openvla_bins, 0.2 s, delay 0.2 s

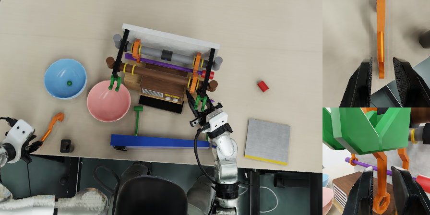R 80 -42 792, -50 -86 -5, 85 -50 14, 21. L -365 96 895, 33 -20 92, 81 57 -16, 24. Camera 940, 0 -26 -97

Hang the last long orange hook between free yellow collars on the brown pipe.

128 128 128 128 128 128 64 130 126 134 128 128 127 74
